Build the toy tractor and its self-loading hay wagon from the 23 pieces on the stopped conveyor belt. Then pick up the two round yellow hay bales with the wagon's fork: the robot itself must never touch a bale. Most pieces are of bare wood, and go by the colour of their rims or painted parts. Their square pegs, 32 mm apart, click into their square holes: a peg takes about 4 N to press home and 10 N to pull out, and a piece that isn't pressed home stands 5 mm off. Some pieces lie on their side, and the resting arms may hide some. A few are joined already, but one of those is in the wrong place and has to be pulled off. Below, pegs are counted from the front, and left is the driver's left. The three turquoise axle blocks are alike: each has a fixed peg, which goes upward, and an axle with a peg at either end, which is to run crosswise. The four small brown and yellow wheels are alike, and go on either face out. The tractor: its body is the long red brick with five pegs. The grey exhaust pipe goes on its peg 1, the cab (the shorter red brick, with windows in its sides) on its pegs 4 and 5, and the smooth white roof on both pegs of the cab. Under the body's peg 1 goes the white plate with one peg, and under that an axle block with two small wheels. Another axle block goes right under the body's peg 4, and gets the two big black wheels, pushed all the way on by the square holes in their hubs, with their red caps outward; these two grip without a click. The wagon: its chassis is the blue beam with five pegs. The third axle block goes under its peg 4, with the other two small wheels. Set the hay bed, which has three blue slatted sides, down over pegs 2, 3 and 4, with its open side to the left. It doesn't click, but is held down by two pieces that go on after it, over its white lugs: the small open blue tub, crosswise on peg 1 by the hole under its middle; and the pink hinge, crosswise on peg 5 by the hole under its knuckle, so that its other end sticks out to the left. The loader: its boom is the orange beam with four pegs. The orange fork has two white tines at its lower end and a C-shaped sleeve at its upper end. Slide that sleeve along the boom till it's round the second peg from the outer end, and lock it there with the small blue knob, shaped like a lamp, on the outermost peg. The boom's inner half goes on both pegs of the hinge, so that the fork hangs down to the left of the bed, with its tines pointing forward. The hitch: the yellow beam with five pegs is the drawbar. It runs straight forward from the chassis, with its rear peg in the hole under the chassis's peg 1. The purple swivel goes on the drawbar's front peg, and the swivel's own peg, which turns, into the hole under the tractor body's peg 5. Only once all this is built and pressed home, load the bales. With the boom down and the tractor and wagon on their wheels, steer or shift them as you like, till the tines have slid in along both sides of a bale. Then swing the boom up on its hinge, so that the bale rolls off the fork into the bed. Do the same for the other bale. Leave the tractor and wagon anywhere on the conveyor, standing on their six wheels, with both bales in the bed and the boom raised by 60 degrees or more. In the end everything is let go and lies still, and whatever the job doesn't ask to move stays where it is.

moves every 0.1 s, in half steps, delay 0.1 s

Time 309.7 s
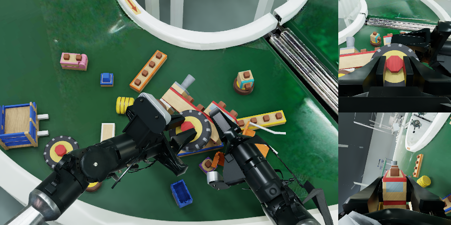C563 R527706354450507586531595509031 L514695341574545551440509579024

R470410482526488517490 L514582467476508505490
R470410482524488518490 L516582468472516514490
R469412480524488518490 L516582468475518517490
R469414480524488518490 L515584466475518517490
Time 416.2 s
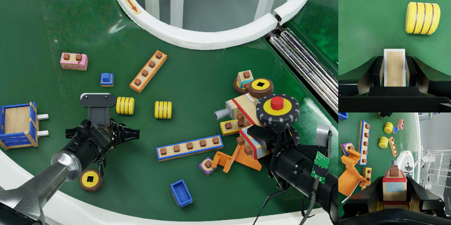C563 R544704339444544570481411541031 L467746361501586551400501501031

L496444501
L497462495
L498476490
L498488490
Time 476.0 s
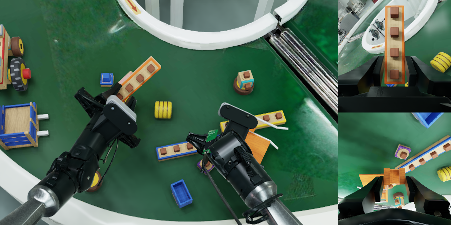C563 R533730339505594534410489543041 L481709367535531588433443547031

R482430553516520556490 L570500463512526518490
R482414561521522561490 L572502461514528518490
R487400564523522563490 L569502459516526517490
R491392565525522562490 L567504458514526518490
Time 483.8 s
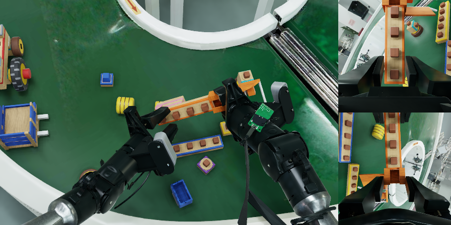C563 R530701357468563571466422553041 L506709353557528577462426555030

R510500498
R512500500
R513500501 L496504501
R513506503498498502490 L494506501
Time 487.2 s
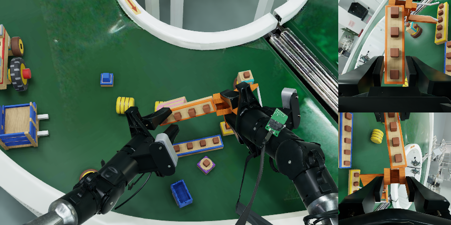C563 R532705357458557570476418552041 L506709352558528577463425555030

R481470488504496501490 L505506497501502504490
R481470490 L505506497
R484474491 L505504497
R487470497 L510508490499506504490
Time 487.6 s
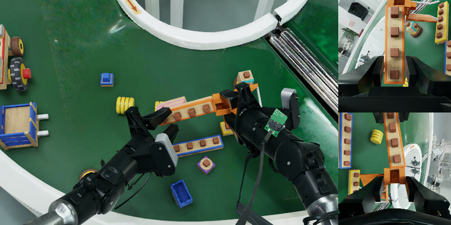C563 R532704357458557571476418552041 L506709353557528577463425555030

R486462503505498503490 L517512484499508504490
R486464501505498503490 L516512487499506504490
R486468501505498505490 L514512487499508506490
R483468497505498505490 L514514487500506508490
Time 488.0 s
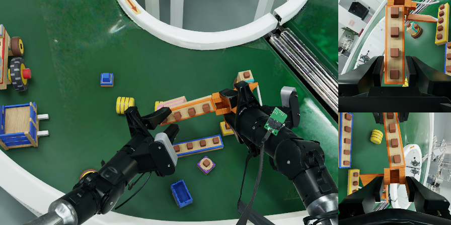C563 R532703357458558570475418552041 L506709353557528577462426555030

R480470492505498505490 L512516489500506508490
R480470492505498505490 L512516489500506508490
R480470494505498505490 L512514489500506508490
R478480484503496504490 L505508497501504506490
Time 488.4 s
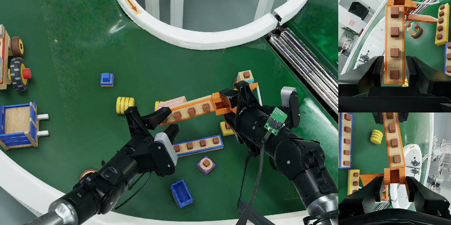C563 R532703357458558570475419552041 L506709353557528577461426555030

R476490474500492502490 L499500504502500502490
R477488476500492502490 L499502504
R478488480500494502490
R477490486 L505504497501502504490
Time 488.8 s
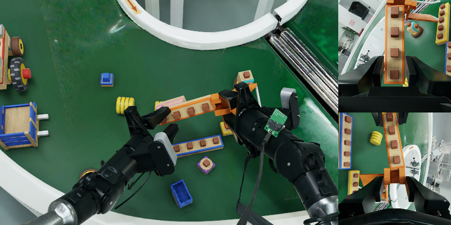C563 R531702356458557570475418552041 L506709353557528577461426555030

R475486489502496500490 L509506494501504506490
R475486487 L509506494501504506490
R477486486 L509506494501504504490
R473486489503494493490 L514500491503506504490
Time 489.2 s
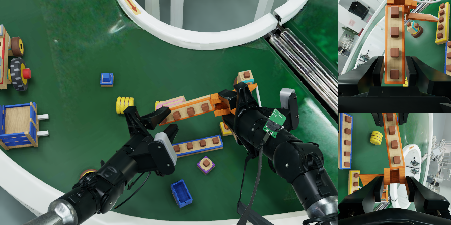C563 R531703356459557571475418552041 L505709353557528577462426555030

R467486490503496487490 L520496488505508503490
R467484490504496489490 L520496488505508503490
R469486490503494493490 L520496488505508503490
R474498493501496494490 L515494493505506503490
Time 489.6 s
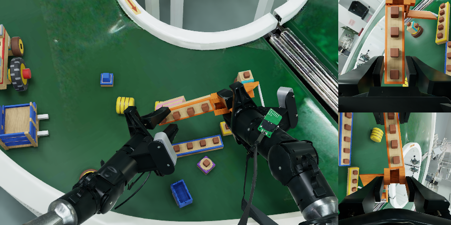C563 R531702356463559572471419551041 L505709353557528577461426555030

R476504495502498489490 L509492496504504501490
R462508494502498491490 L511492496504504501490
R447512492501496494490 L511492496504504501490
R437514491502494498490 L513488495506504501490
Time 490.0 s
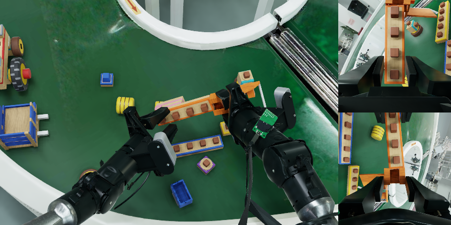C563 R530702357466560573469420551041 L505710353556529577461426556030

R428516488502494498490 L517486494506506501490
R423516485502492498490 L523482491508508500490
R419516482502490498490 L527478490510508500490
R418514478502488500490 L531474490512510500490
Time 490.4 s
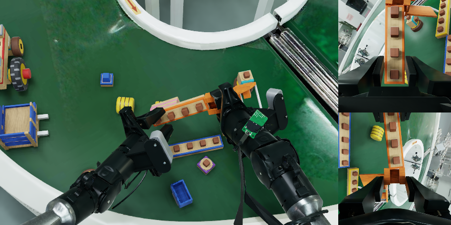C563 R528705358470560574470420552041 L502712354554531578460428557030

R419512476502486500490 L534470489512512500490
R421508473501484496490 L538464488514512499490
R421506471503484493490 L542462485516514499490
R423504471501482496490 L544462485516514501490
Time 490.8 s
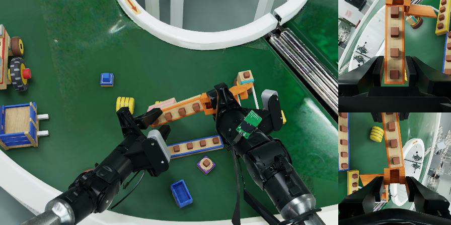C563 R526706359471560575471420553041 L501713354553532578459429557030

R424504469500482500490 L546462484516514501490
R431504471502482502490 L544464485516514501490
R436504475502482500490 L540464488516514501490
R437502474502482498490 L540464488516514501490
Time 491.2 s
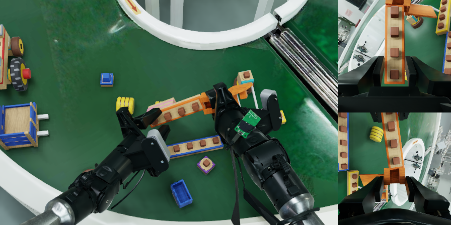C563 R526706359471560575471420553041 L501713354553533578459429557030

R440502476504484497490 L538466488515514501490
R442500477504486497490 L536468488515512501490
R442500477504486497490 L536468488515512501490
R442500477504486497490 L536468488515512501490
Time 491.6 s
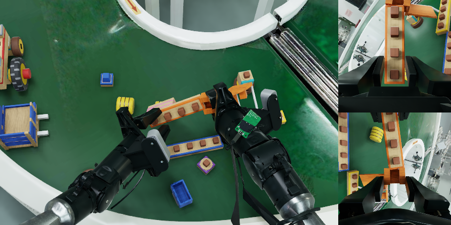C563 R526706359471560575471420553041 L501714354553533578459429557030

R442500477502484498490 L536468488515512501490
R442500477502484498490 L536468488515512501490
R442500477504484497490 L536468488515512501490
R442500477504486497490 L536468488515512501490
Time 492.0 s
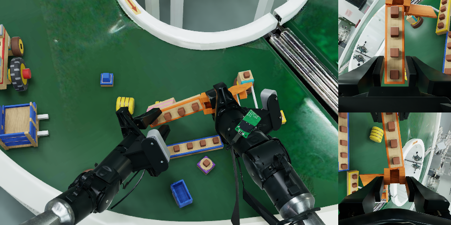C563 R526706359471560574471420553041 L501714354553533578459429557030

R442500477504486497490 L536468488515512501490
R442500477502486498490 L538468488515512501490
R442502477502486498490 L538468488515512501490
R442500477504486497490 L538468488515512501490
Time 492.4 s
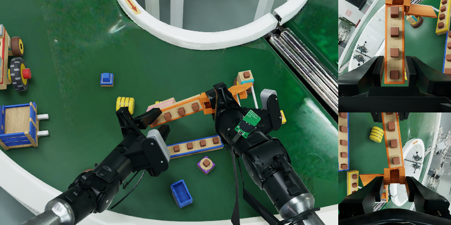C563 R526706359471560575471420553041 L501714354553533578459429557030

R448498478502486500490 L538468488515512501490
R453496479502486500490 L538468488515512501490
R467492480504486497490 L538468488515512501490
R482486481504486497490 L536468488515514501490
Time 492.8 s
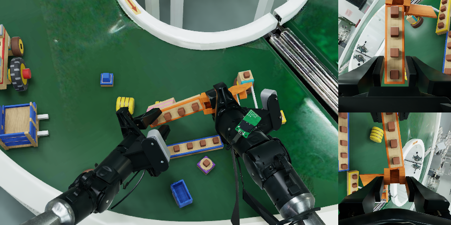C563 R526706359470560574471420553041 L501714354553533578459429557030

R494480483504486497490 L536468488515512501490
R505476485504488497490 L537468490515512501490
R516472487504492497490 L533470491512510500490
R520474490504494497490 L525478493510508500490
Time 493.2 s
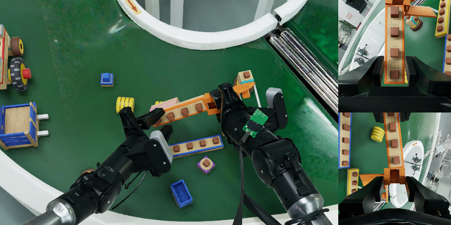C563 R528704358468560573469420552041 L503712353555531578460428556030

R511484492502494498490 L515488495506506501490
R513490495501494496490 L509494496504504501490
R513488495 L504498499
R516488497
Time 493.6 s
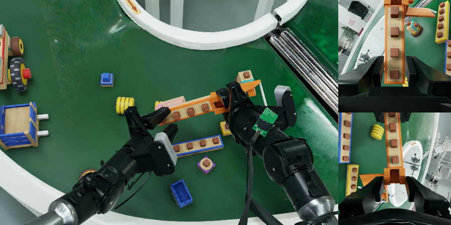C563 R531702357466560572468420551041 L506710353557528577463425555030

R516486501
R513488495506506501490 L495502503
R512492489507512503490 L495502503
R509492486509518504490 L491504504
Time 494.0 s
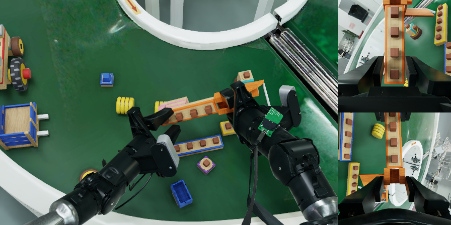C563 R533701356466560573469420551041 L507709352558527576464424554030

R507488486511518504490 L489504506
R504484491511512502490 L491504506
R502482498510506500490 L491504504
R500484502508502498490 L493504504
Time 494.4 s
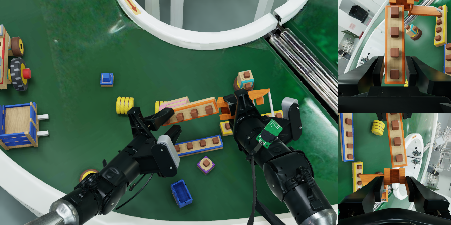C563 R534702354472558577475419553041 L507709352559527576464424554030

R500484502508500498490 L495504503
R500486502506498499490 L496504501
R500486502505498497490 L498504500
R500488502505498497490 L498504500
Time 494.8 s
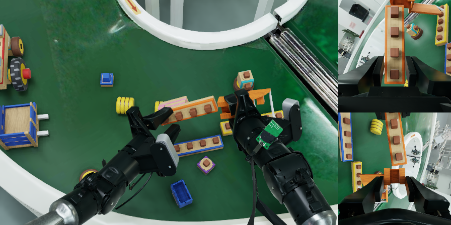C563 R534702354473557577476418552041 L507709352558527577463425554030

R500490502 L500504498
R500492502 L500504498
hold
L500504498
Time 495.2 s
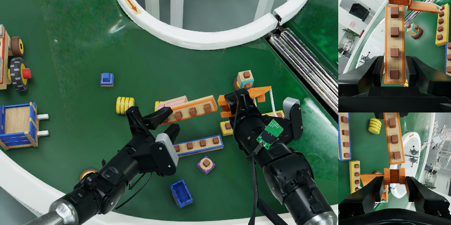C563 R534700354473556578475417550041 L506709352558527577462425554030

hold
hold
hold
R496496501503504495490
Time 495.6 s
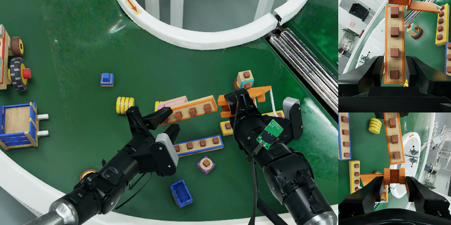C563 R534700354473556578474417550041 L506709352558527577462425555030

R492494500506506491490
R492492500506510491490
R492492502506512489490
R498494502503510493490
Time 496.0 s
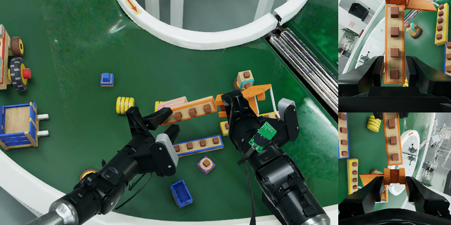C563 R533699354477554581471417547041 L506709352558527577463425555030

R504502501499508496490
R509512502495506497490
R508514500493506497490
R508514500495504497490
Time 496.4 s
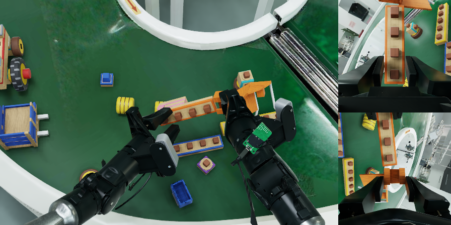C563 R532697354480552583471416545041 L506709352558527577463425555030

R508516500495504497490
R506514501495504497490
R506512501
R504506499
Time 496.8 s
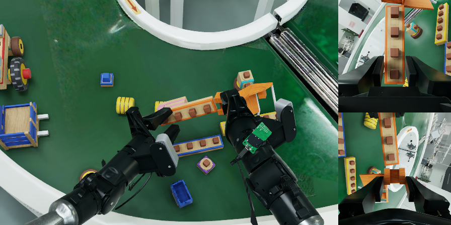C563 R533698354482553583471417547041 L506709352558527577463425555030

hold
hold
hold
R498502500
R494506499498500500490 L498500500
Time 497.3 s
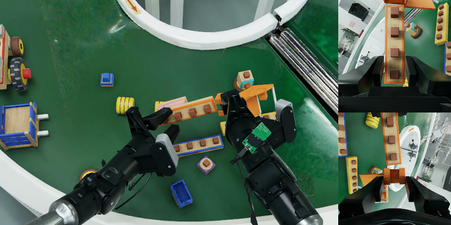C563 R533699354482554582471417548041 L506709352558527577463425555030

R491508498
R489508498 L500498500
R492508502 L502496500
R495508505 L504496499
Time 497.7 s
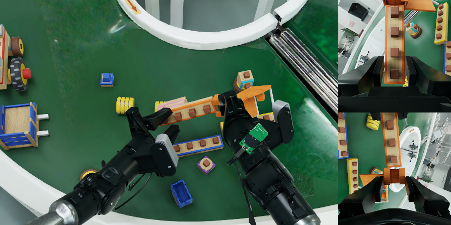C563 R532700354482555582471417549041 L506709352558528577463425555030

R500510508 L504494499
R502510508 L504492499504502499490
R502506508 L504490499
R502502508 L506488499
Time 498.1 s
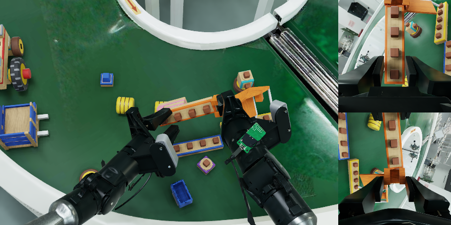C563 R531702355483555581471418550041 L506710352557528577463425555030

R498496509 L507492496
R494488509 L509496494502502500490
R491486508504494501490 L511496494
R491488504507492503490 L511498492502504502490
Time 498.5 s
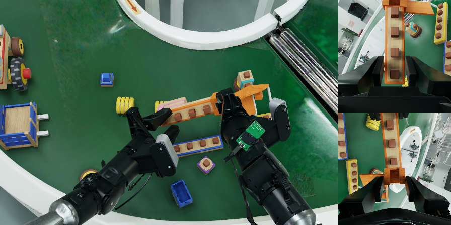C563 R531701356483555582471418549041 L506710352557528577463425555030

R491490504501494504490 L512498491502506502490
R489490504495496507490 L512498491502506502490
R491490504499490506490 L511496494
R491492504504482507490 L511494494
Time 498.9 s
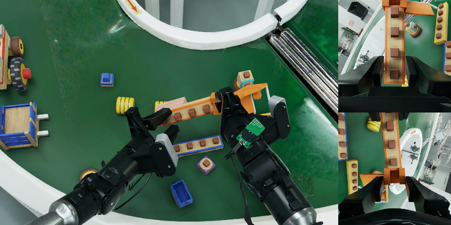C563 R530701356481557580470419550041 L506710352557528577462426555030

R486494503499480506490 L509494494504504501490
R484496501495480505490 L507492496
R482498500495480503490 L506490499504502499490
R479500498495480503490 L504490501
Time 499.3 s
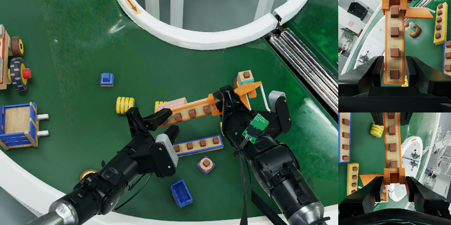C563 R529702356472559576466420550041 L506710352558528577463425555030

R479500496496484503490 L504490501
R485498497499490504490 L504490501
R491494498499496506490 L502490502
R496492499499500506490 L502490502
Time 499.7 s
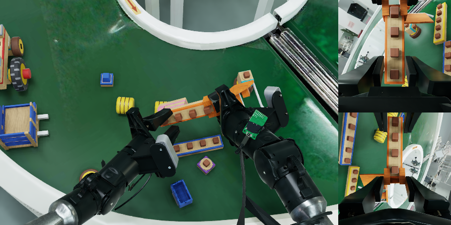C563 R527703356466561571461422549041 L506710352558528576464425555031

R496492499 L502490502
R496492501 L502490502
R496494501 L502492502
R498494500 L502492502
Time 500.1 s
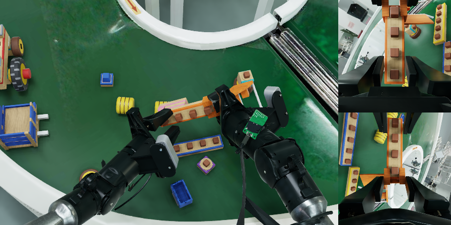C563 R527703355466562571462422550041 L507710352558528576464425555031

R498494500 L502494502
R498496502 L501494504
R500496502 L500496502
L500496502
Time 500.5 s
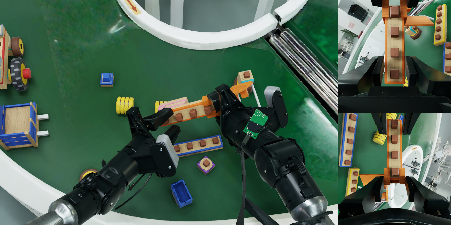C563 R527703355465561571464422550041 L507709352559527576464425555031

hold
hold
R485504499 L502498500
R468510494502502502490
R458516492
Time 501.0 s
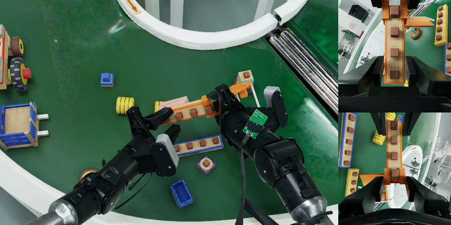C563 R526702355465561571464421550041 L507708352559527576463425554031

R458520494 L502500498
R468520494 L502504498
R472518494498498500490 L504504497
R472516494 L504502497500502500490
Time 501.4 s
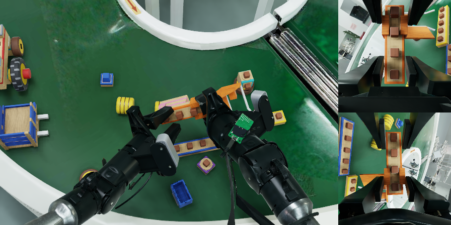C563 R520704355465560572465420549041 L507708352559526577463424554031

R472516494 L504502497
R478514494 L504502497
R485512495 L504500497
R484510493 L504498497
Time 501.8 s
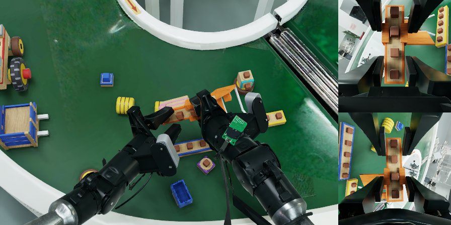C563 R518705355465560572465420549041 L507708352559526577463424554031

R491508496 L502502498
R496508499 L500504500
R498506500 L498506500498500500490
R500506502498500498490 L496508501
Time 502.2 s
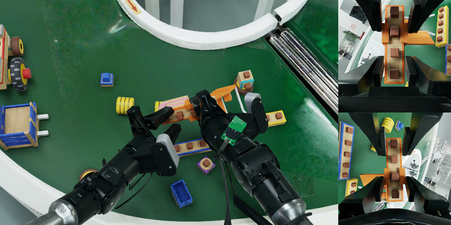C563 R518705355465560572465420549041 L507708352559526576463424554031

R498506500 L496508501
R498506498 L496506501
R500506498 L498506500
R500506498 L498508498
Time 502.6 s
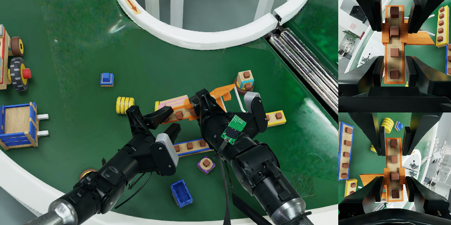C563 R518705355465559572465420549041 L507708352559526577463425554031

R500506498 L498508498
R500506498 L498508498
R500506498 L498506498
L500504500
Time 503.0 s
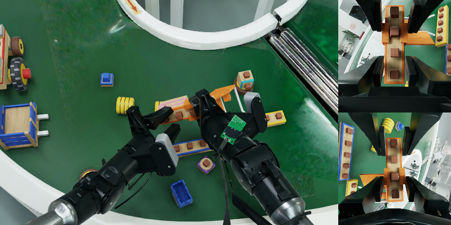C563 R517706355465560572465420550041 L507708352559526576463425554031

hold
hold
R500500500500500500521
R500500500500500500521
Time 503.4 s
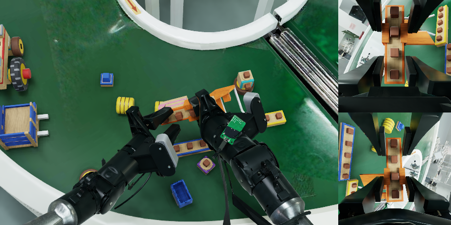C563 R517706355465560572465421550042 L507708352559526576463425555031

R500500500500500500517
hold
hold
hold
